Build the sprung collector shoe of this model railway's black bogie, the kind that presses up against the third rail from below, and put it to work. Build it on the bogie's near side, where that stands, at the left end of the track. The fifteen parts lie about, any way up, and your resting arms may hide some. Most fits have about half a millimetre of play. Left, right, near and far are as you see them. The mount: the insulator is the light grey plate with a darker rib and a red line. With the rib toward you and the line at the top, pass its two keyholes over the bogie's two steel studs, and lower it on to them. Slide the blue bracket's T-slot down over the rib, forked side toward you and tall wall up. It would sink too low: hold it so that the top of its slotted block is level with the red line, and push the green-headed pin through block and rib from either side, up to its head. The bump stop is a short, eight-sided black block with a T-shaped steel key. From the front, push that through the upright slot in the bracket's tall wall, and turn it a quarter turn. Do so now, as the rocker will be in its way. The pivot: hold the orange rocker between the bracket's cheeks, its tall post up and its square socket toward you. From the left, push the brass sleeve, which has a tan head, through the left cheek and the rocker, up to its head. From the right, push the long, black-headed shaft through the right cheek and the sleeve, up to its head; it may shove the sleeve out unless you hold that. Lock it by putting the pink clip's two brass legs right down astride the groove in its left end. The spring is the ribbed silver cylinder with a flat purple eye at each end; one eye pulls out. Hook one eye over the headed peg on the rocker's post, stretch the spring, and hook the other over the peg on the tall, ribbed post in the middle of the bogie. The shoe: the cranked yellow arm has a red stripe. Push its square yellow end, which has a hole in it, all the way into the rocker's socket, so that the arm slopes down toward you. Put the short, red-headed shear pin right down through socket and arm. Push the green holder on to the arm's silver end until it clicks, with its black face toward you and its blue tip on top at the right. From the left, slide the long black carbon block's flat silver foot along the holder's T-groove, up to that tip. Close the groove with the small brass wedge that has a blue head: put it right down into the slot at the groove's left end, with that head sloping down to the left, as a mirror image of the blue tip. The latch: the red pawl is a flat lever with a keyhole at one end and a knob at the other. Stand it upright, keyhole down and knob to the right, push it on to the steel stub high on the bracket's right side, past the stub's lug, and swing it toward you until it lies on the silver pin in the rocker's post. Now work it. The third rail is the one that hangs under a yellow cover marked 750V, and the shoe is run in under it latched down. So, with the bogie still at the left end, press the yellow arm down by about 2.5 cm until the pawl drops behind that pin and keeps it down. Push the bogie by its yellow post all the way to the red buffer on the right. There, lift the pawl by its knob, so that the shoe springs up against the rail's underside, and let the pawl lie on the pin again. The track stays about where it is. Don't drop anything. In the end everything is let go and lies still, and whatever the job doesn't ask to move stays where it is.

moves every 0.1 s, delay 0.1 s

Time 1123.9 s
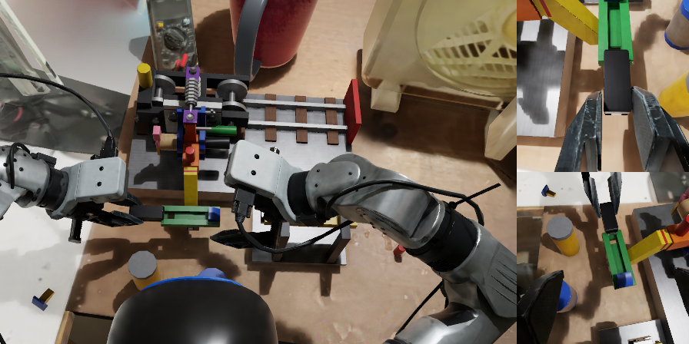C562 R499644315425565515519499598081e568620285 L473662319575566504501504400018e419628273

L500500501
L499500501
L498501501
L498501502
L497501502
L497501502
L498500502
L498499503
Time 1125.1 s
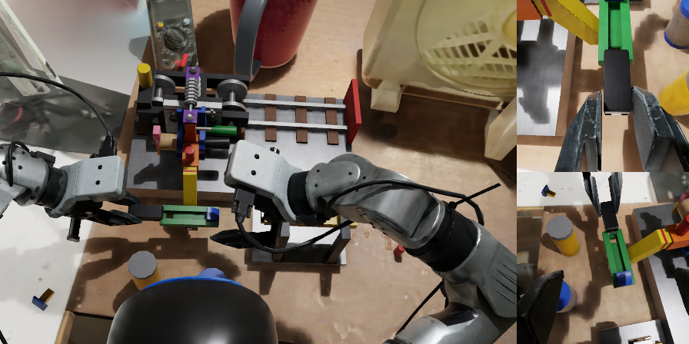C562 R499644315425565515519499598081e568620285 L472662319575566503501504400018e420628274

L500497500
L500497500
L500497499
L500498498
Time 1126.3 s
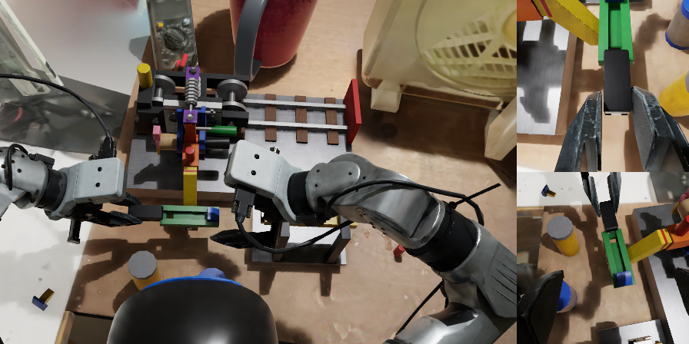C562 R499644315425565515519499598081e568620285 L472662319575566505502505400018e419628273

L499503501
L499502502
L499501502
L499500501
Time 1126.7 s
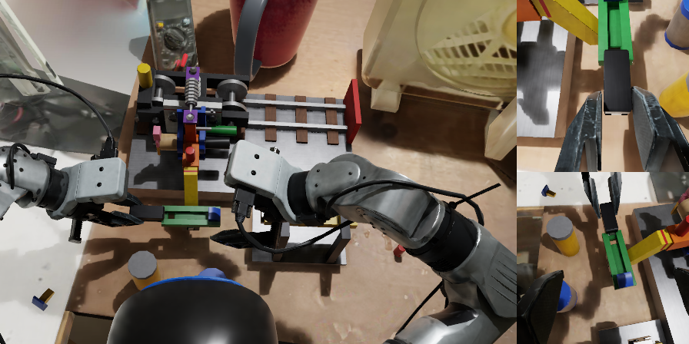C562 R499644315425565515519499598081e568620285 L473662319575566504501505400018e419628273

hold
L499499500
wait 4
L497499500
L495499500
L494499500
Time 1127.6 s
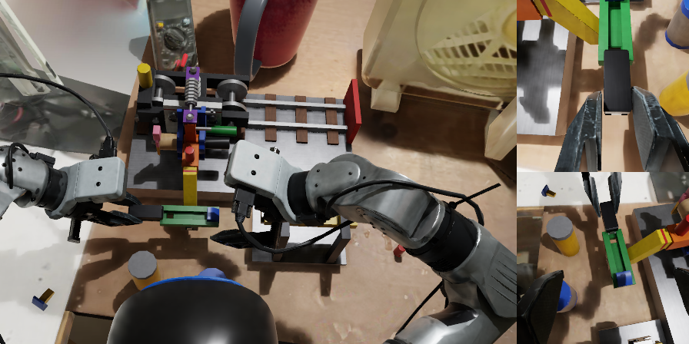C562 R499644315425565515519499598081e568620285 L472662319575566504502505400018e419628273

L493500500
L495501500
L497501499
L498502499
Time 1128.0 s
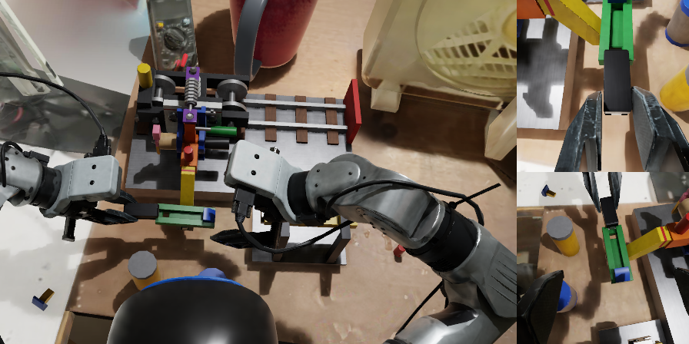C562 R499644315425565515519499598081e568620285 L471661319575566505501505400018e419628273

L498502499
L498502499
L498502499
L498502499
L498502499
L498502499
L498502499
L499502499
L499502499
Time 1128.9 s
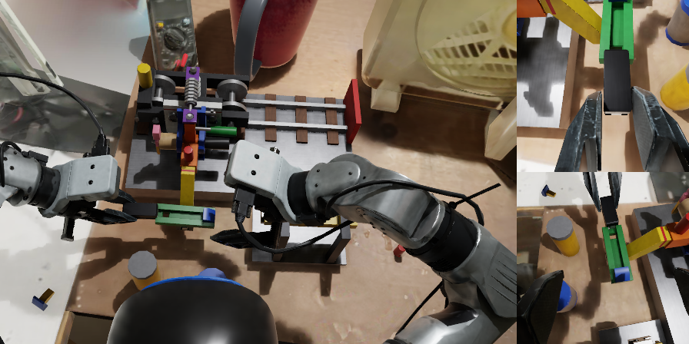C562 R499644315425565515519499598081e568620285 L470661319575566505502505400018e419628273

L499501499
L499501499
L498500499499502502490
L497499500499503503490
L496499500499503505490
L496499500499503505490
L497501500499502504490
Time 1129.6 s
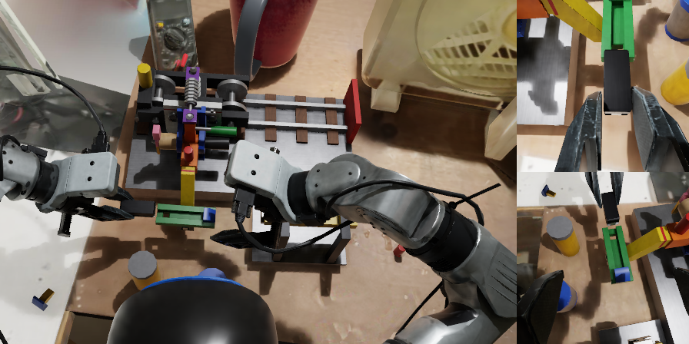C562 R499644315425565515519499598081e568620285 L469660320573568503499506400018e420627274

L498503499
L499503498
L499503498
L499503498
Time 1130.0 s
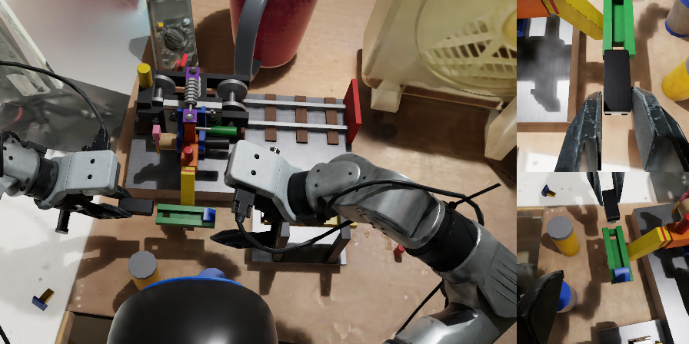C562 R499644315425565515519499598081e568620285 L469660320572569503497506400018e420627274

L500503498
L500502498
L500502498
L500503498
L500503498
L500503498
L500503498
L500502498
L499502498
L500502498
L500502499
L500502499
L499502498
L500502498
L500502499
L500502499
L500502498
L499502498
L499501498
L499504498
L499506497497500501490
L499505497
L499504497
L500503498
L500503498
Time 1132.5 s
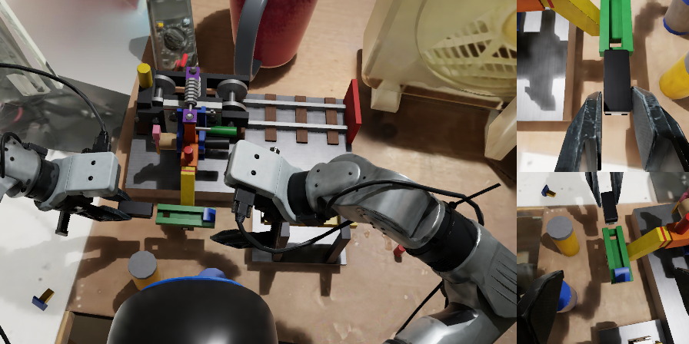C562 R499644315425565515519499598081e568620285 L469661319571570501497505400018e420627274

L500503498
L500502498
L500502498
L500502498
L500502498
L500502499
L500502499
L500502498
L500502498
L500502498
L501502499
L504502498
L505503498
L506502498
L507502498
L507501498
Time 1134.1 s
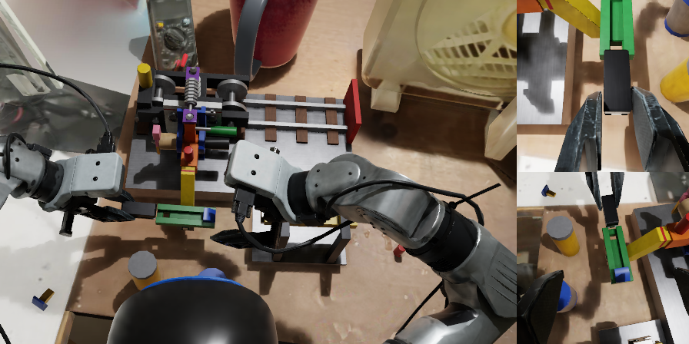C562 R499644315425565515519499598081e568620285 L470661320571570502498504400018e420627275

L505501498
L503501498
L502501499
L502501499
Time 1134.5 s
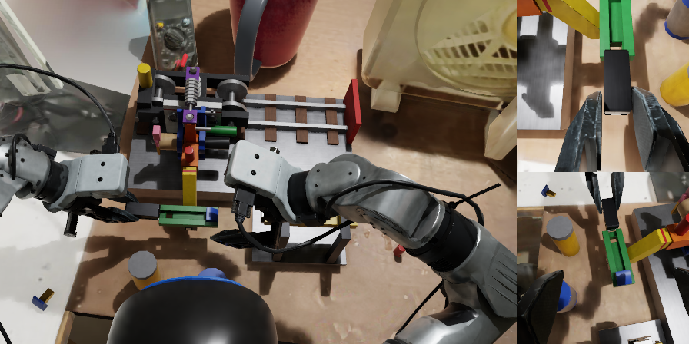C562 R499644315425565515519499598081e568620285 L471662319571571501498504400018e420627275

L502500499
L502500499
L502500499
L502500499
L502500499
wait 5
L498500499
L496500499
L495500499
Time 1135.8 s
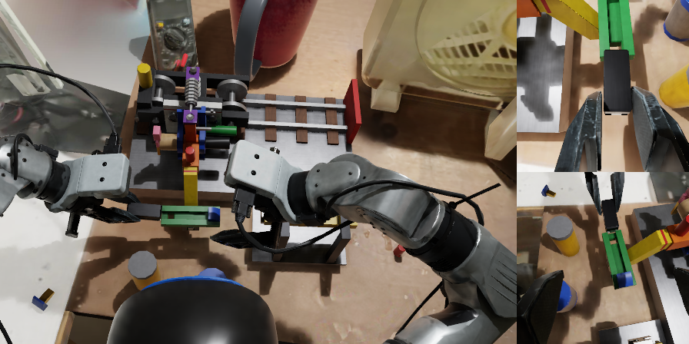C562 R499644315425565515519499598081e568620285 L471662319571570501498504400018e420627275

L494500499
L494501499
L493501499
L497501499
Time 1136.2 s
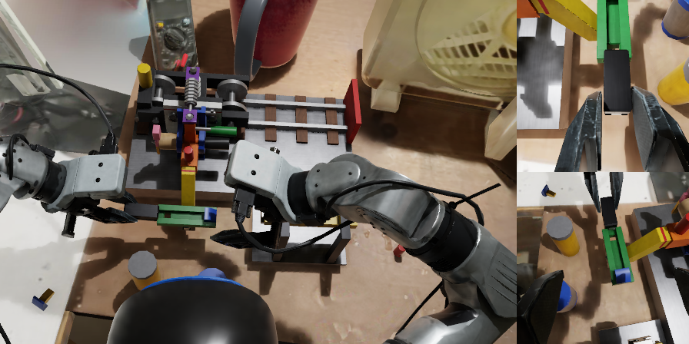C562 R499644315425565515519499598081e568620285 L471661319571570501497504400018e420627275

L500501499
L502502499
L503501500
L504501500
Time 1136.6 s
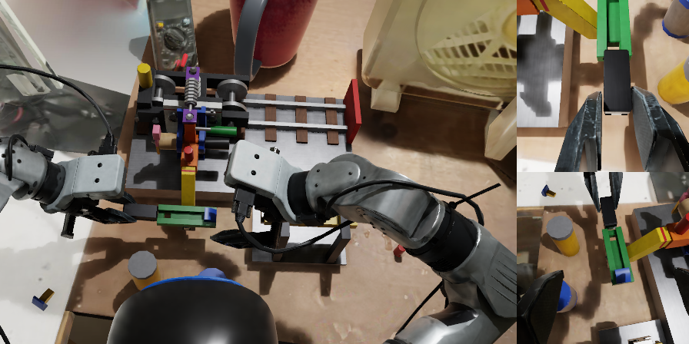C562 R499644315425565515519499598081e568620285 L471661319571570501497504400018e420627275

L504501500
L502501499
hold
hold
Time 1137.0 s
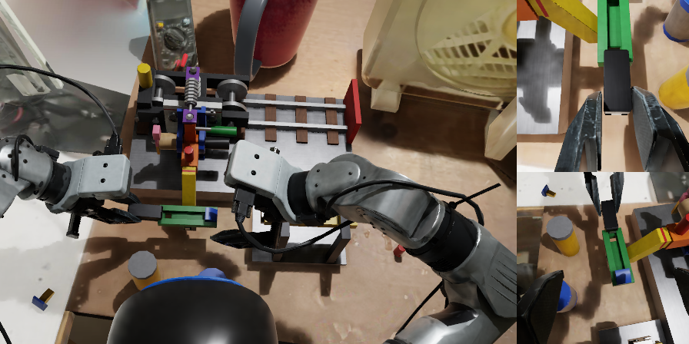C562 R499644315425565515519499598081e568620285 L472662319571570501497504400018e420627275

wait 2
L501500500
L503500500
L504500500
L505500499
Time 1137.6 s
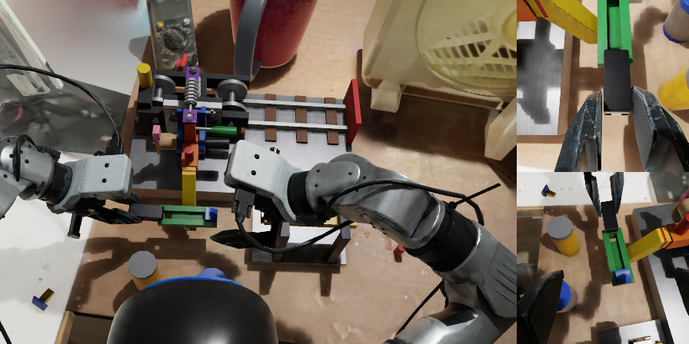C562 R499644315425565515519499598081e568620285 L472662319571570501498503400018e420627275

L505500500500499500490
L506500500
L504500500
L503500500
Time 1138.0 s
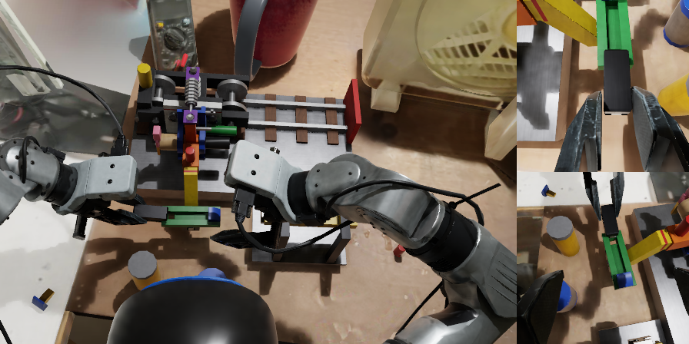C562 R499644315425565515519499598081e568620285 L474662319571571501499503400018e421627276

hold
hold
hold
L502498501501499499490
L503497502502498498490
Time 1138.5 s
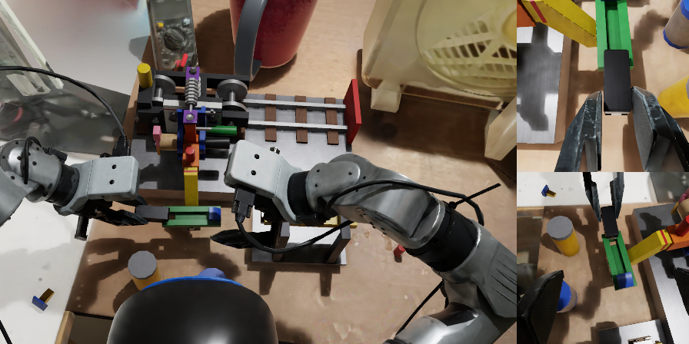C562 R499644315425565515519499598081e568620285 L474662319571571501499503400018e421627276

L502497502
L502498502
L501498502
L501498502
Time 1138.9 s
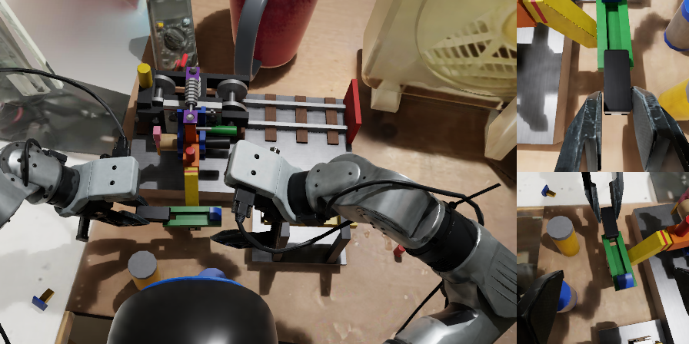C562 R499644315425565515519499598081e568620285 L475662318571570502500503400018e420627275

L501497502
L501497502
L501497502
L501497502
L501498502
L501498502
L501498502
L501498502
L501498502
L501498502501499500490
L501498502501498499490
L501498501
L500498501
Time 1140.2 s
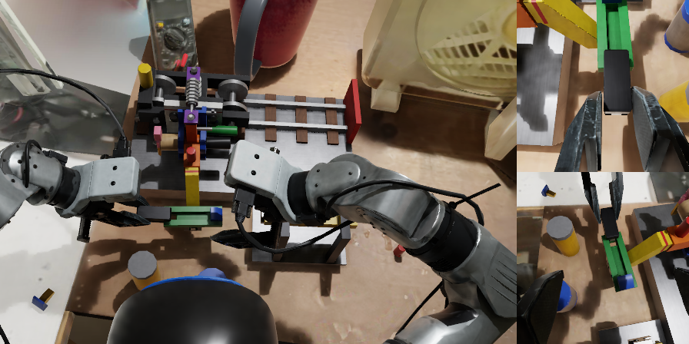C562 R499644315425565515519499598081e568620285 L475662318572570503501503400018e420627275

L500498501
L500498501
L500498501
L500498501
L500498501
L500498501
L500498501
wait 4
L501499501501499500490
L501499500502498501490
L501499499502497501490
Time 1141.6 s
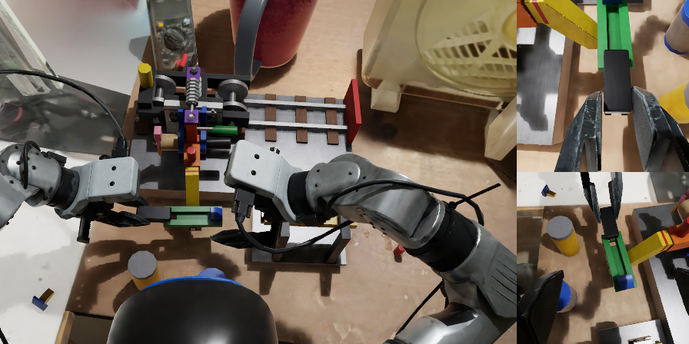C562 R499644315425565515519499598081e568620285 L475662318572569504502503400018e420627275

L502499499502497501490
L503499499
L505500500
L506500500
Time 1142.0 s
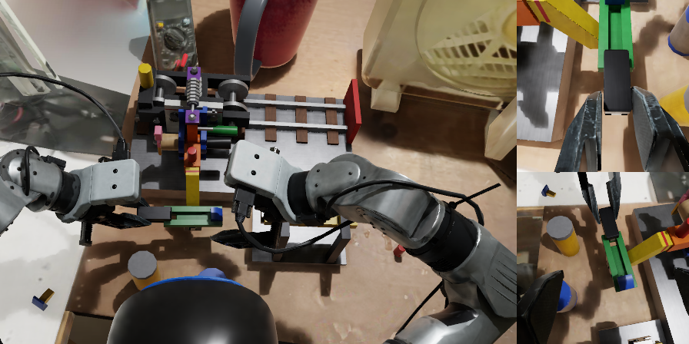C562 R499644315425565515519499598081e568620285 L475661318571570508506505400018e420626274

L506500500
L506500500
L506500500
L505500500
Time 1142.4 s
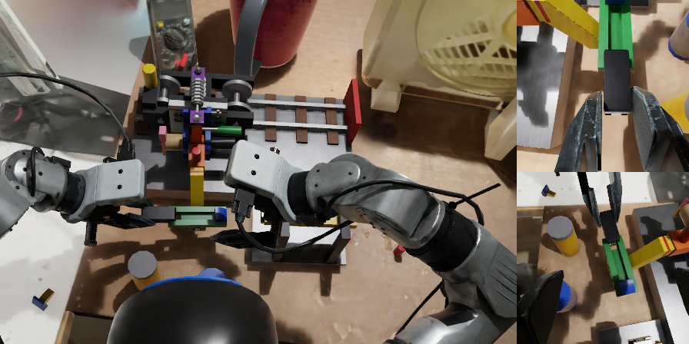C562 R499644315425565515519499598081e568620285 L477661318571570508506505400018e420627274

L503500500
hold
hold
R503495502500501499460
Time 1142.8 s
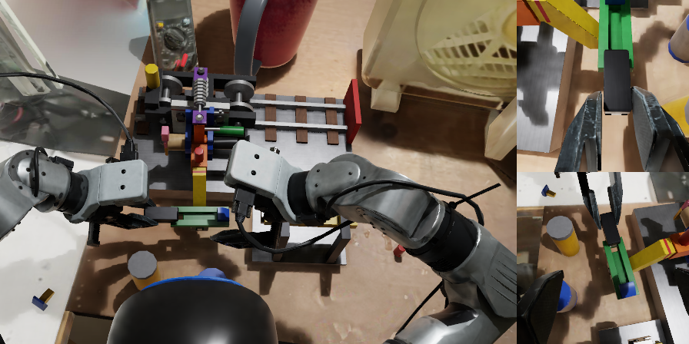C562 R499644315425565515519499598081e568620285 L477661318571570508506505400018e420627275

R507490505499502499460
R515498523498509496460
R520509539497515494460
R526518549497519495464
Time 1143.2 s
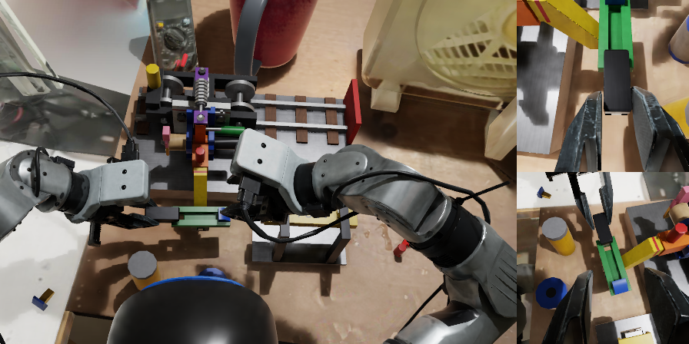C562 R501643319427566518524501597027e567619285 L478661318571570508506505400018e420627275

R530520550498519497481
R523521548501517501500
R513522545503515503500
R501517535505510504500
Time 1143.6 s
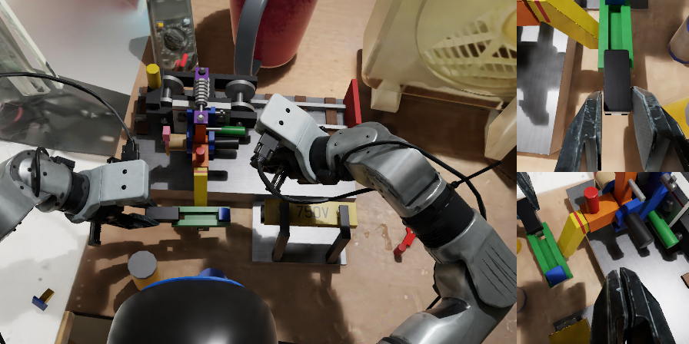C562 R509650335434568530544503590000e566622288 L478661318571570508506505400018e420627275

R495511527505506503500
R495504515504503501500
R498501507
hold
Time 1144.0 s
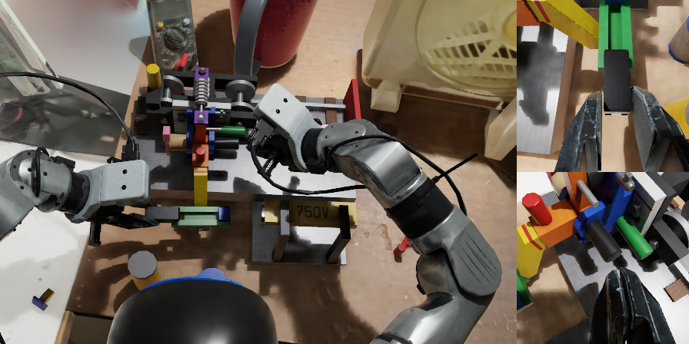C562 R509655343434565538551502586000e564626290 L478661318571570508506505400018e420627275

hold
hold
hold
R496501501 L500500500501500500490
R493503501 L500499500502500500490
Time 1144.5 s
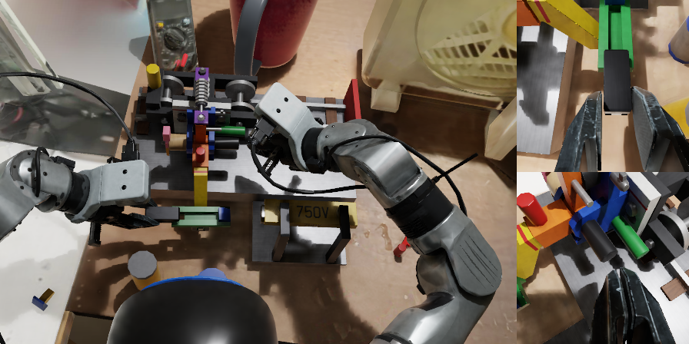C562 R509655344435565539552501586000e564627290 L478661318571570508505506400018e420627275

R492502501
R494501501
R495500500
R494499500
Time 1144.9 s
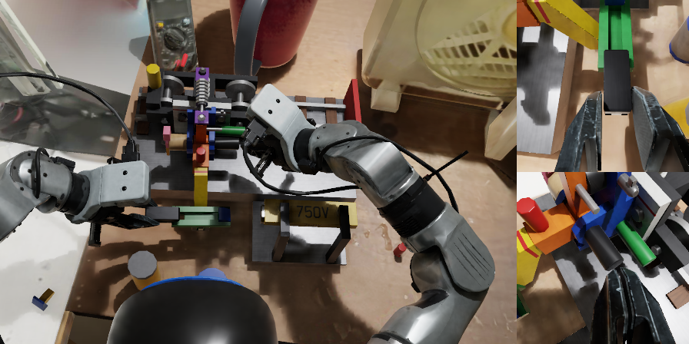C562 R507656344435565539552501586000e562627291 L478661318571570509505507400018e420627275

R493498500
R493497500
R492496500
R490495499
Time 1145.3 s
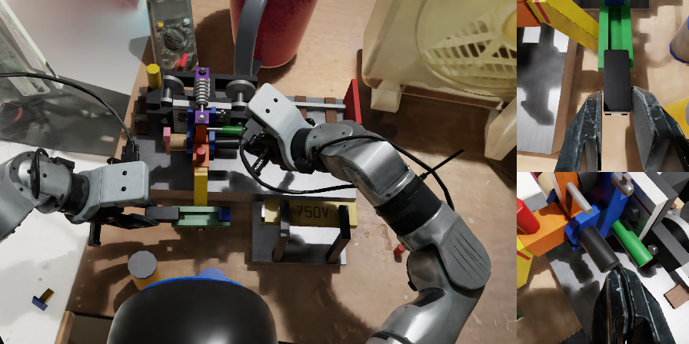C562 R507657345437566541554500584000e562628292 L478661318571570509505507400018e420627275

R489495498
R487495497501498502500
R487494497501497502500
R487493496501496503500
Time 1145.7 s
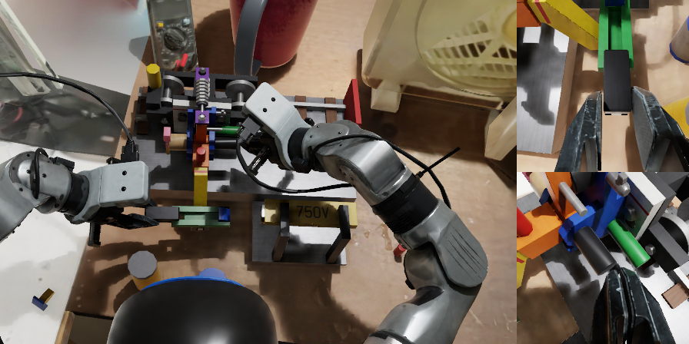C562 R506657346439567542556498583000e561628293 L478661318571570509505507400018e420626274

R488493495501495503500
R488493495501495503500
R488493496501495503500
R488493496501496503500
R488493496501496503500
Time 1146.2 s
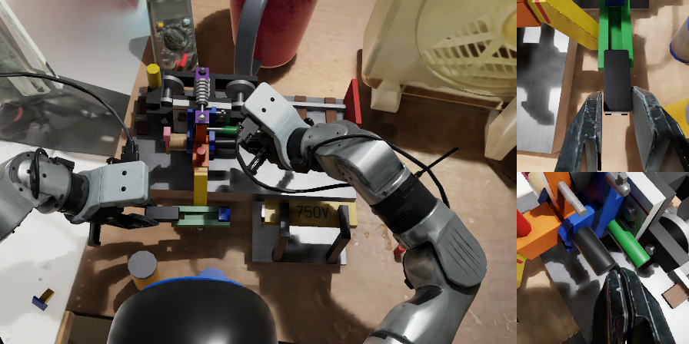C562 R506657346439567542556498583000e561628293 L478661318571570509505507400018e420626274

R488493495501496503500
R488492495501495503500
R488492495501495503500
R488493495501495503500
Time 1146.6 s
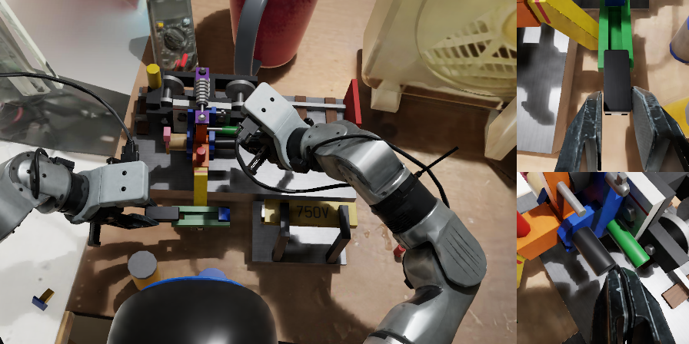C562 R506657346439567543556498583000e561628293 L478661318571570509506507400018e420627274

R488493495501495503500
R488492495501495503500
R488493495501495503500 L500501500500501498490
R488493495501495503500 L500501500500501496490
R488492495501495503500 L499501500501501494490
R488493495501495503500 L499501500501500494490
R488493496501496503500 L500500499500500494490
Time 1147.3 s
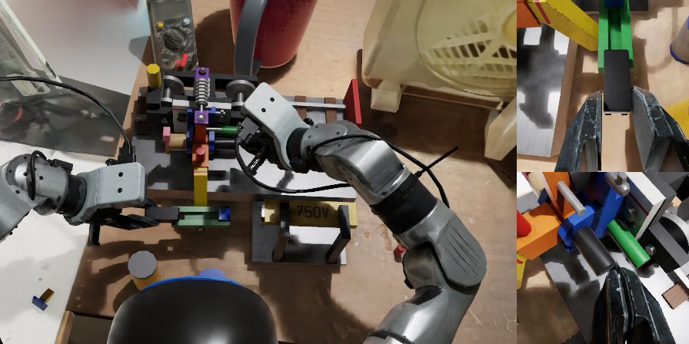C562 R506657346439567542556498583000e561628293 L478662318574567509505508400018e420628274

R488493496501496503500 L500499499500500494490
R488493495501496503500 L500499500499500496490
R488493495501495503500 L501499500
R488493495501495503500 L502499500
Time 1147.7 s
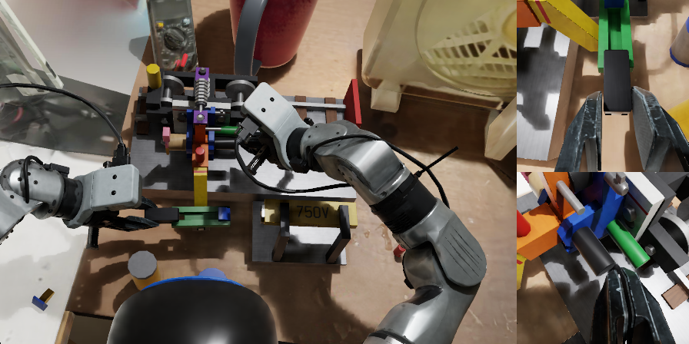C562 R506657346439567543556498583000e561628293 L478662318577563509505508400018e419629273

R488493495501495503500 L502498500
R488493495501495503500 L502499500
R488493495500495503500 L502498500
R488493495501495503500 L502498500
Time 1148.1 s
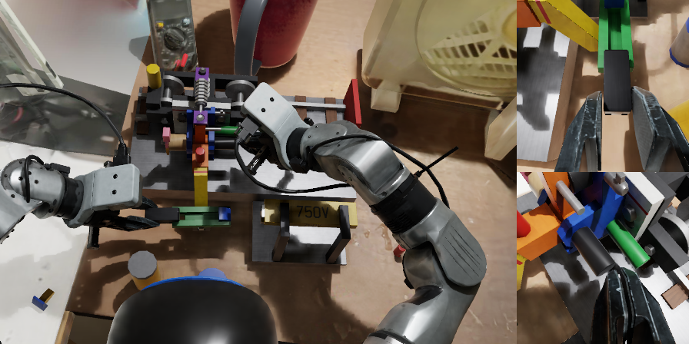C562 R506657346440567543556498583000e561628293 L478663318577563509505508400018e419629273

R488493495501495503500 L502498500
R488493495501495503500 L501498499
R488493495501495503500 L501498499
R488493495501495503500 L502498500
R488493495501495503500 L501498500
R488493495501495503500 L501498500
R489493495501496503500 L501498500
R490493496501496503500 L501498500
R490493496501496503500 L501498500
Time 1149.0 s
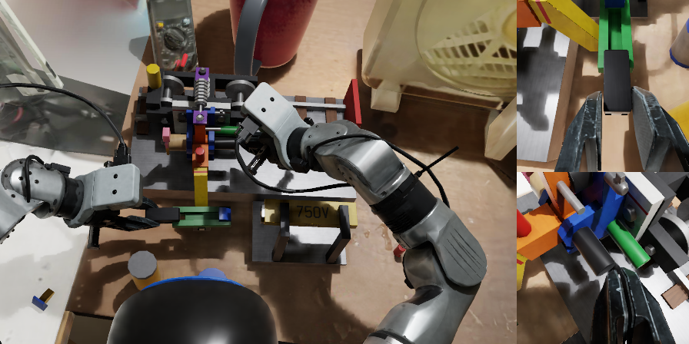C562 R506657346439567543556498583000e561628293 L478663318577563509505507400018e419629273

R490493496500497503500 L501498500
R490493496500497503500 L501498499
R491493496500496503500 L501498499
R490494496501496503500 L501498499
R490494496501496503500 L501498500
R490494496501496503500
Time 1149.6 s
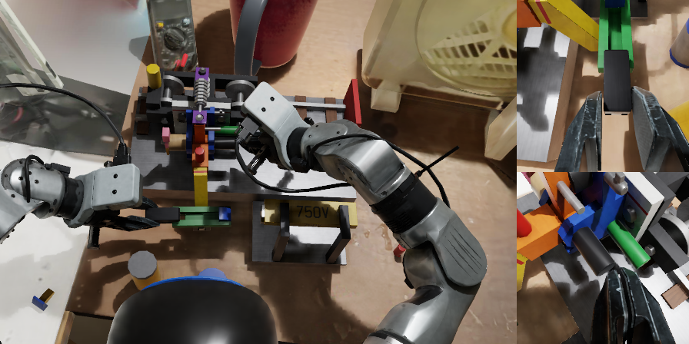C562 R506657346439567542556498583000e561628293 L478662318578563509506507400018e419629273

R491494496501497503500
R491494496501497503500
R493494496500496503500
R495493495500495504500
R497493494499495504500 L501498500500500501490
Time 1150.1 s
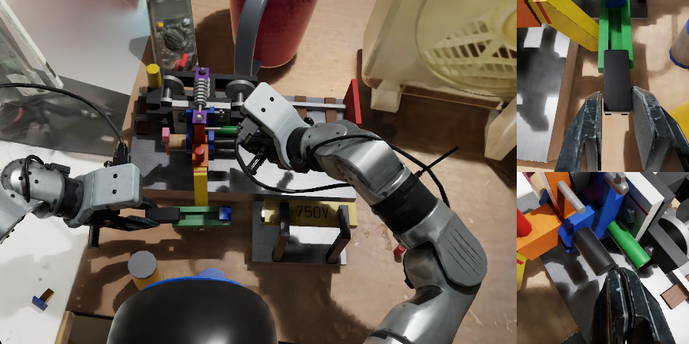C562 R506657346439567542556498583000e561628293 L478662318578562509506507400018e419629273

R498494493500495504500
R499495494500496503500
R501496495500497502500 L501499501500500501490
R501497497 L501499501500500501514
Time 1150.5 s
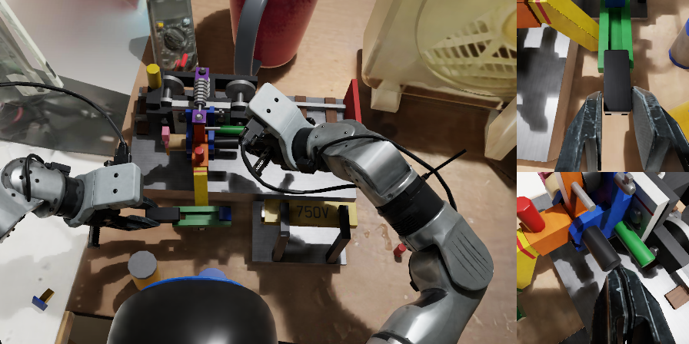C562 R506656344435565539552500585000e562627292 L478662318577563509506507400018e419628273

R501498499 L500500501501500501510
L500501499500500501506
R503499502 L494511493494499503500
R503499502 L494511493494499503500
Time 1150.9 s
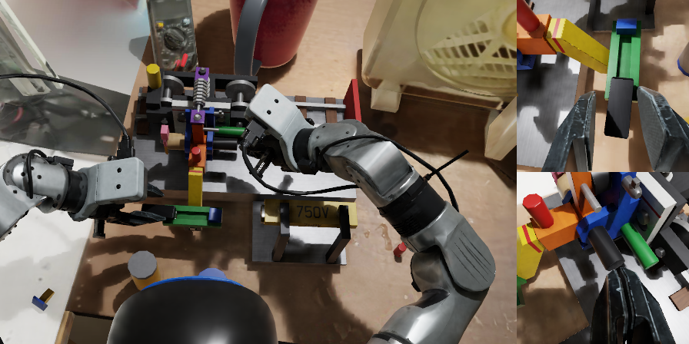C562 R506655343434565537550501587000e562627291 L480659320578561513506513401027e420628274

R503499502 L493511493493499503500
R503499502 L493512493493500503500
R503499502 L493512493493500503500
R503500502 L494511494494500503500
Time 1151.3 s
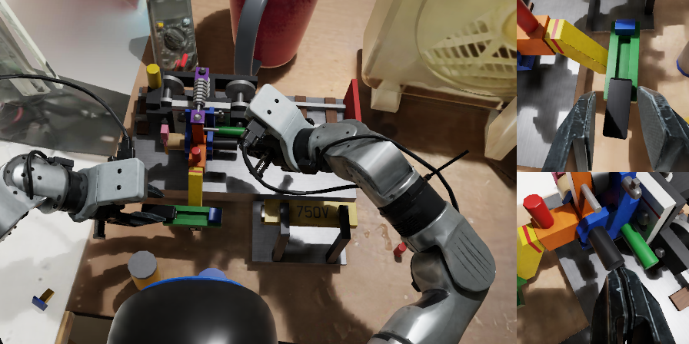C562 R506655343434565538550501587000e562627291 L480659320578561513505513401027e420628274

R502500501 L494511494494499503500
R502501501 L494511494494499503500
R502501501 L493511494494499503500
R502501501 L493512494494500503500
